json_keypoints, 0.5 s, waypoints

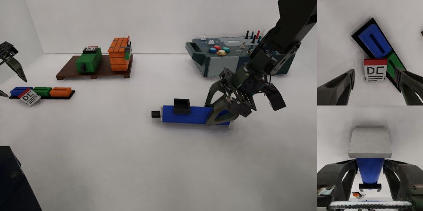R 250 -94 25, 4 49 -87, -100 9 0, 43. L 351 446 55, 32 -16 -94, 75 -57 35, 55. Camera -111 29 324, 80 1 -60, 0 -100 -1
{"right": {"points": [244.8, -153.0, 129.0, 281.4, -96.8, 24.6, 218.2, -91.1, 24.7]}, "left": {"points": [312.7, 464.8, 166.9, 378.6, 424.4, 67.7, 322.6, 466.9, 41.6]}}

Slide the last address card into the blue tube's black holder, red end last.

{"right": {"points": [244.5, -153.1, 128.1, 274.9, -96.0, 23.7, 223.1, -91.4, 24.1]}, "left": {"points": [318.5, 457.8, 156.0, 382.7, 416.5, 56.1, 326.6, 460.2, 30.5]}}
